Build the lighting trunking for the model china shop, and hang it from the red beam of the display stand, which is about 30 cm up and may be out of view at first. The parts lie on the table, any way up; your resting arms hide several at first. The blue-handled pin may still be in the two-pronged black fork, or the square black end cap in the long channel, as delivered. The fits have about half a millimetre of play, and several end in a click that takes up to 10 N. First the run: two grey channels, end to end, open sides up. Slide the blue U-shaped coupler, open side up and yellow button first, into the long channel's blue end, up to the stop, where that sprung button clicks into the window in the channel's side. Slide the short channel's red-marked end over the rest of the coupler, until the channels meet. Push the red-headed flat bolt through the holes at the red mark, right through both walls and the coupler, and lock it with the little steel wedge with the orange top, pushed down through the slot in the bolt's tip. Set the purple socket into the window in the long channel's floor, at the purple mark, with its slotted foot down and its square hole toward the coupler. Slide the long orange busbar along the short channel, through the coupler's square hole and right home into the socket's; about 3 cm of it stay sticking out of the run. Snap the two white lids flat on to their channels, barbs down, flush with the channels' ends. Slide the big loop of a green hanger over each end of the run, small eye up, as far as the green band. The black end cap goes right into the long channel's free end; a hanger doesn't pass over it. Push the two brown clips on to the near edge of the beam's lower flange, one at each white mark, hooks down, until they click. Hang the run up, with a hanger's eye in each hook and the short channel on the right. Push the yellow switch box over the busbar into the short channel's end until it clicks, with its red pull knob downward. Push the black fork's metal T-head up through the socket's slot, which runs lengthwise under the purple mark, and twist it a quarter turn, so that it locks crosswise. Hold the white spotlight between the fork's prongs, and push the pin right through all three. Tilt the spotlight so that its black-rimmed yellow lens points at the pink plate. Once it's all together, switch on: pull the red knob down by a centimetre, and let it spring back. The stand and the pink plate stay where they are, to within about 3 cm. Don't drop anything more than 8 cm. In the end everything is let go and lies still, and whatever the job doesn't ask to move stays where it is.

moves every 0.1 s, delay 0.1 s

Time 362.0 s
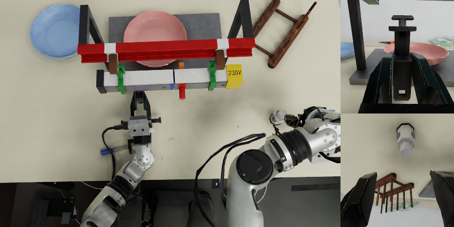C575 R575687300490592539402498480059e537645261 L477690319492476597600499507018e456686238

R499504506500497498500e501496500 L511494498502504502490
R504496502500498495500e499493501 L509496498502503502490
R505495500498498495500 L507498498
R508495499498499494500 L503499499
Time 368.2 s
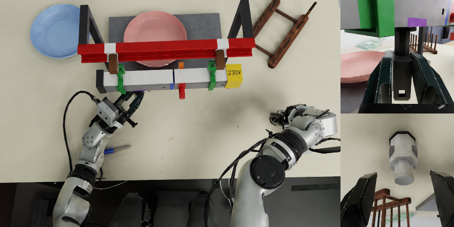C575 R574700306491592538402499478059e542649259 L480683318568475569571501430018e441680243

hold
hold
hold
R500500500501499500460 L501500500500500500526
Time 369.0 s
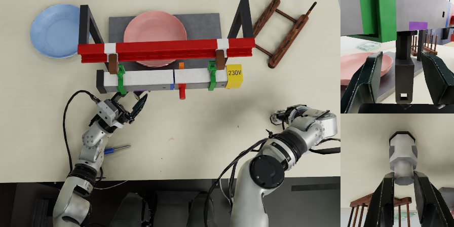C575 R574700306491592539402500478019e542649259 L480683318568474569571501430043e441680243

R499500500500499500481 L500502500
R499500500500499500481 L500502500
L500502500
hold
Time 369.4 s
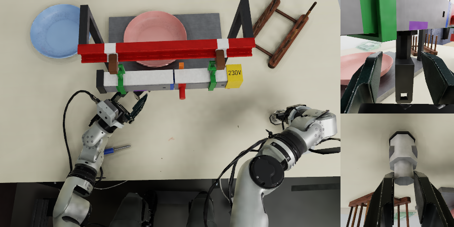C575 R574700306491592539403500477019e542649259 L480683318568475569572501430043e441680243

hold
hold
hold
R500493500 L496501495500501500511
R500487500 L491501490500501500511
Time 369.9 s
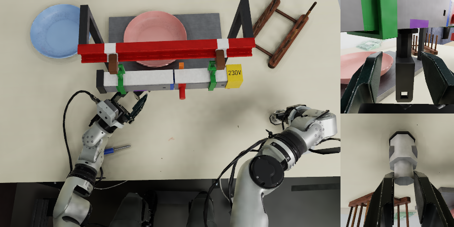C575 R574700306490592539403499477019e542649259 L479683318568475569572501430047e440680242

R507481499500496496490 L488501486499501501506
R514481497501491492490 L488499485499502502500
R525479495502483485490 L483504479496505507500
R533477494503478481490 L479509472493509512500
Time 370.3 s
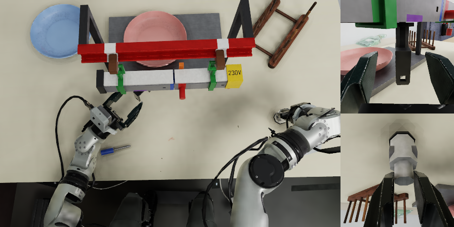C575 R577694305492592539405506468019e543648259 L474685313570480568570502429053e433679237

R539478492503472476490 L472516461488514520500
R541479491502469474490 L470520454484518524500
R537480493501466473490 L468522453482520527500
R534480494500465473490 L469523454481520526500
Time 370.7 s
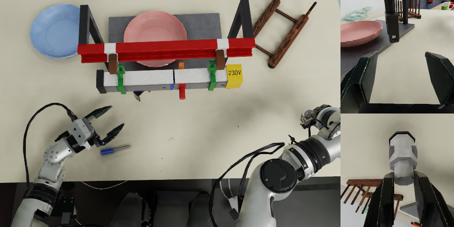C575 R592687301506592540427531439019e550647255 L462693298583514554553508416053e420670229

R527483495498465474490 L469523456482519526500
R522485495496465474490 L468524457483517525500
R516492492490468474490 L472521464486514522500
R512498488485471474490 L475519470488511519500
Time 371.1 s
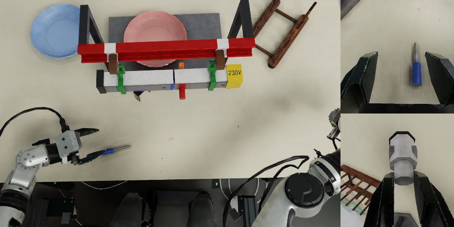C575 R601681299520590539470544415020e558645250 L451700283583547529531503405053e414660226

R518510481480478472490 L485511482493507511500
R529516473478485469490 L491506492496503506500
R519521473483487467490 L495501498
R505521477490486467490 L495500500
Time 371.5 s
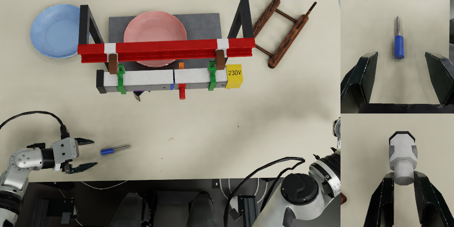C575 R606689291542588521505521402020e555653249 L449703279580556520525500403053e413657226

R473516491502477472490 L495500500
R457502499511471476490e455565478 L495500500
R442492509518465480490e459553468 L496500501
R438491510518464483490 L497500501
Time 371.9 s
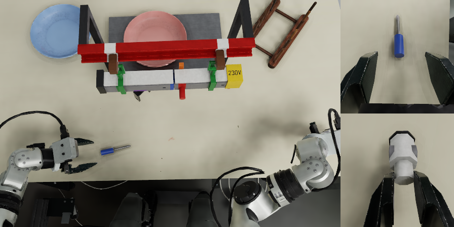C575 R590699288554574540542517411020e541676242 L448703279580557520525500403053e413657226

R434492514519463486490 L498500501
R430491518520462488490
R428491521520461490490
R426491521520460492490
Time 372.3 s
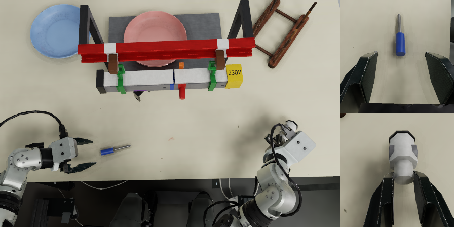C575 R567701292537559572579521442020e535687225 L447703279579557521525500403053e413657226

R426491521520460493490
R428493517519462493490
R426494517519462494490
R425498515518462495490
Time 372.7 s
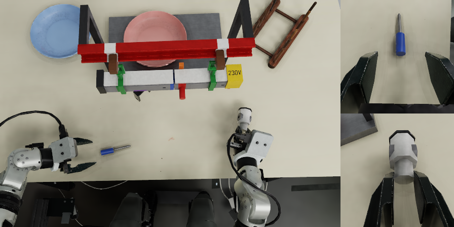C575 R539701298499541591597521492020e537688214 L447703279579557521525500403053e413657226

R426499515517463495490
R427500514516465494490
R426500515516466494490
R427502514515467494490
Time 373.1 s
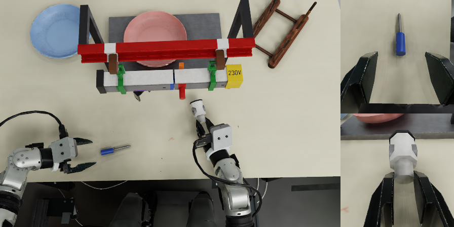C575 R510702304458526587591512540020e539687219 L447703279579557521525500403053e413657226

R435504513512471495490
R441504512511475496490
R456501513508483498490
R467499515506490499490
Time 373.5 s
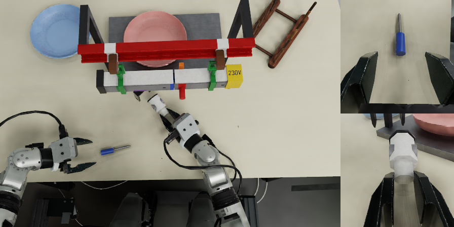C575 R487704309432520571573500569020e535685231 L447703279579557521525500403053e413657226

R481498515503496501490
R488496515
R496494511502501502490
R502494507501502502490
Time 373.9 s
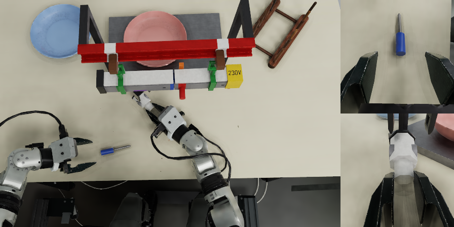C575 R480705312429520567569498573020e530683238 L447703279579557521525500403053e413657226

R503492505502502503490
R503490505502502503490
R504491506502503503490
R504490505502502503490
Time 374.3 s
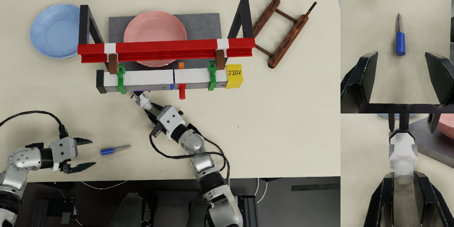C575 R481705312429520568569498573020e530682239 L447703279579557521525500403053e413657226

R503491504502502502490
R501494502
R501498502
hold
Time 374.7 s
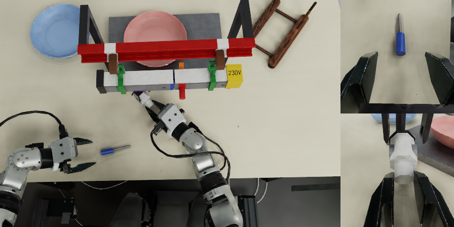C575 R481703314430518569570498571020e530682239 L447703279579557521525500403053e413657226

hold
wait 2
R500497500
R500494499500500501490
R500492499
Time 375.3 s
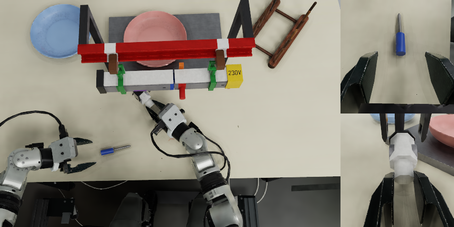C575 R481702314430518569570499571019e530682239 L447703279579557521525500403053e413657226

R501493499
R502495500
R501495500
R501495500
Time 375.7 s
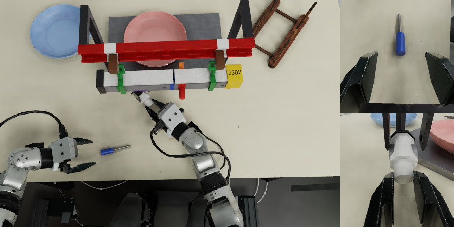C575 R481700313430518569570498572019e530683238 L447703279579557521525500403053e413657226

R501495500
R501496500
R501494499
R501492499
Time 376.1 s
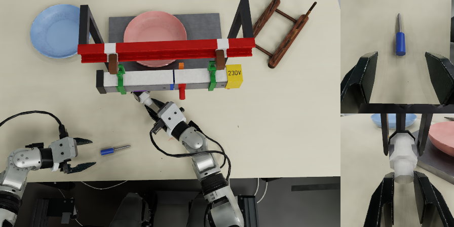C575 R481699313430518569570498571019e531683238 L447703279579557521525500403053e413657226

R501492500
R501492500
R501492500
R501492500
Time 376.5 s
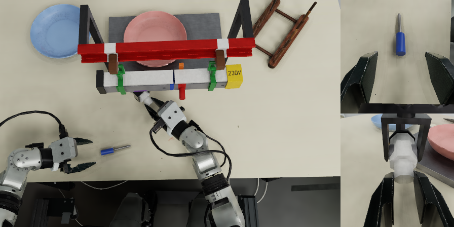C575 R481696313430518569570498571019e531683238 L447703279579557521525500403053e413657226

R501496500
R501497500
R501497500
R500497500
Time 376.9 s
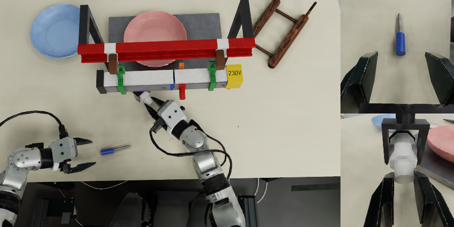C575 R481696313430518569570499571019e531683238 L447703279579557521525500403053e413657226

R500497500
hold
hold
hold
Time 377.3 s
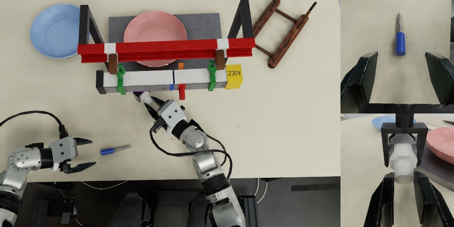C575 R481695313430517569570499571020e531683238 L447703279579557521525500403053e413657226

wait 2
L509508502500499500500
L518517505500498500500
L522520505
L520519504
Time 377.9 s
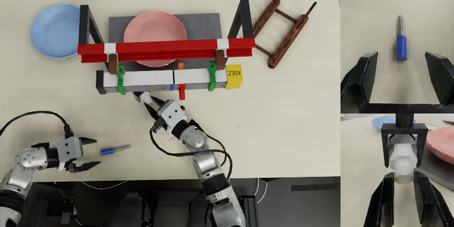C575 R481695313430517569570499571020e531683238 L452707280579557522527500404053e414660227

L515515503
L513512502
L506508501
L502505500
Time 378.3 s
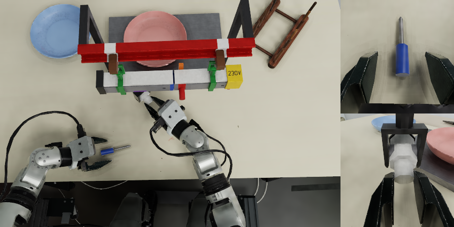C575 R481695313430517569570499571020e531683238 L456711281579557522527500404053e416663228

L501502500
L502501499
L502501499
L502501499
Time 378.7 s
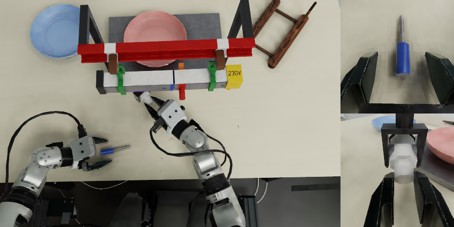C575 R481695313430517569570499571020e531683238 L456711281579557522527500404053e416663229

hold
L501500499500500500460
L501500500500500500460
L501500500500500500460
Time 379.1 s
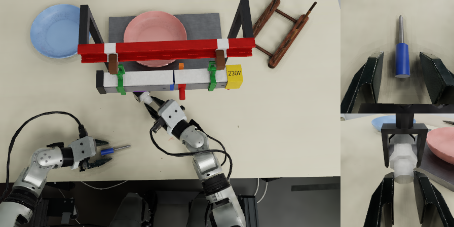C575 R481695313430517569570499571020e531683238 L457711281579557522527500404021e416663229

L499501500500500500479
L499501500500500500487
L499501500500500500487
L499500500500500500487
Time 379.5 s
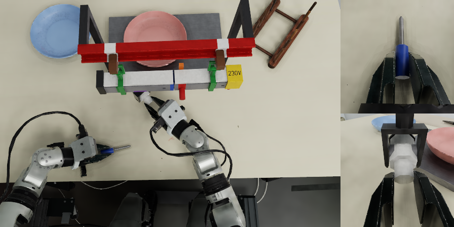C575 R481695313430517569570499571020e531683238 L457711281579557522527500404014e416663228

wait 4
L500494500
L500488500
L503483503502497500490
L506480508505494500490
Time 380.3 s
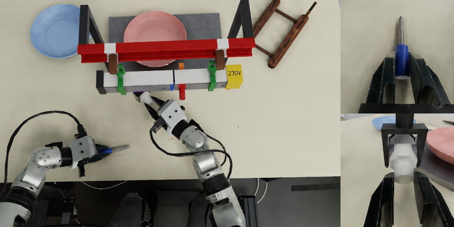C575 R481695313430517569570499571020e531683238 L456709281578559523527501404014e415661228

L508479515511489502490
L511477521515486504490
L514475527520482505490
L515474533523478507490
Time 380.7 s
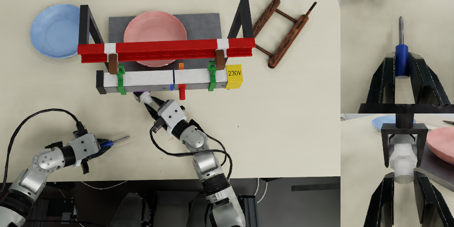C575 R481695313430517569570499571020e531683238 L458703288569557544542517411014e414658226

L513477531523478507490
L511479529521480508490
L510481524518484506490
L508484521515486506490
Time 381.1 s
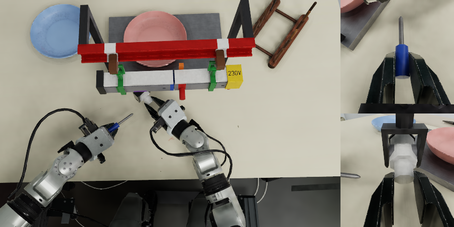C575 R481695313430517569570499571020e531683238 L462696299551547572560541431014e414659227

L504491511509492504490
L502494505505496503490
L501496501503499501490
L502496501
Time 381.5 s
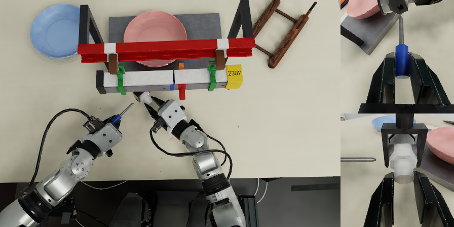C575 R481695313430517569570499571020e531683238 L463695301543545579564547439014e416662229

L503495501
L503496500
L503496500
L502497500
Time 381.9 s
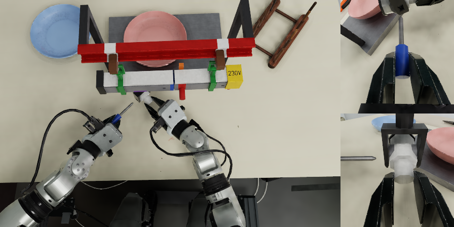C575 R481695313430517569570499571020e531683238 L463694302543543579564548439014e416662229

hold
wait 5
R501503499498500500490
R501506499
R502507499
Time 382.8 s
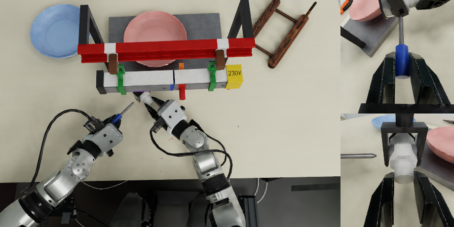C575 R481696313430519569570500571020e532683238 L463693302543543579564548440014e416662229

R502506499
R501503499
hold
R499497500
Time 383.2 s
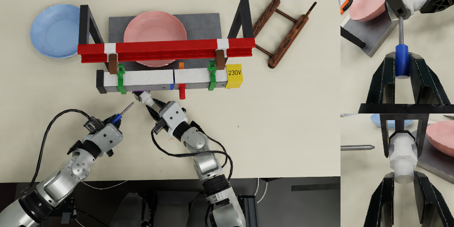C575 R482698313430519569570500571020e532683237 L463693302543543579564548440014e416662229

R499495500
R499494500
R500493500
R500494500
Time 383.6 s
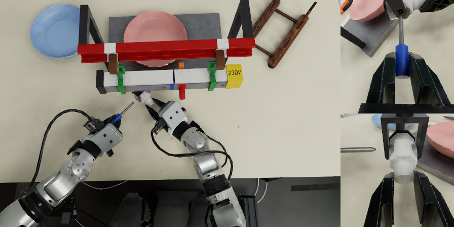C575 R482697313430519569570500571020e532683237 L463693302543543579564548440014e416662229

R500494500
R500496501
R500496501
R499497501
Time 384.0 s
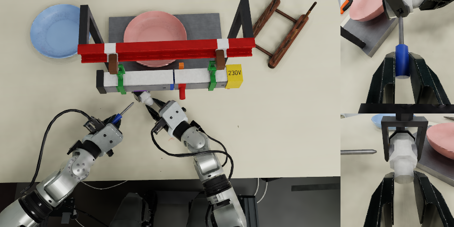C575 R482696312430519569570500571020e532683237 L463693302543543579564548440014e416662229

R499497501
R499497501
R499497501
R499497501
R499497500
R500498500
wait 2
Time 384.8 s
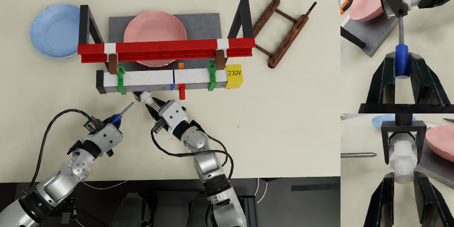C575 R482695313430518569570500571020e532683238 L463693302543543579564548440014e416662229

hold
L502500502500500501490
L504499504
L505499505500499502490
L504501504
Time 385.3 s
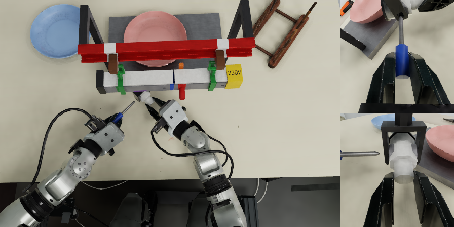C575 R482695313430518569570500571020e532683238 L465693303543542580564548440014e416663230

L503502503
L503501503
L502501504
L502501504
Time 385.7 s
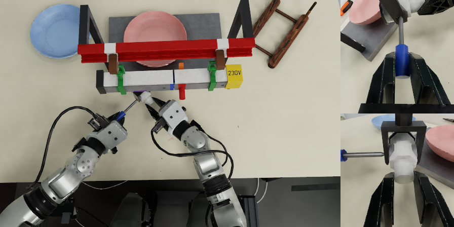C575 R482695313430518569570500571020e532683238 L466693304542543580564549440014e417664232

L502501504
L503500504
L503500504
L504500505
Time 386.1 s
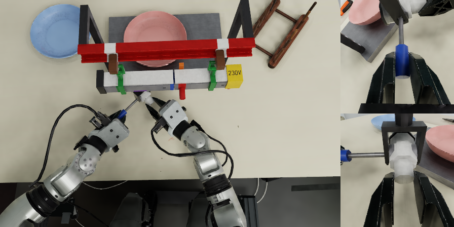C575 R482695313430518569570500571020e532683238 L467693305542543580564549440014e418664233

L505500506
L506500506
L506500506
L506500507
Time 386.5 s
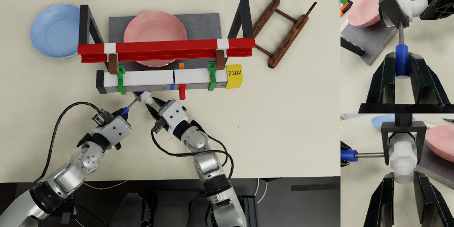C575 R482695313430518569570500571020e532683238 L468693306542543580564549440014e420665235

L506499506
L506500506
L506500506
L506500506
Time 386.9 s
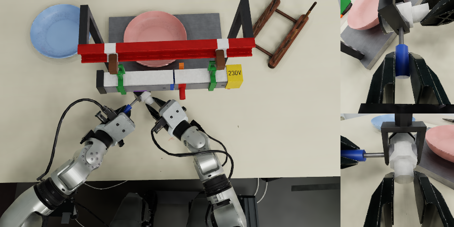C575 R482695313430518569570500571020e532683238 L470693308542543580564549440014e421666237

L506499507
L506499507
L506500506
L506500506
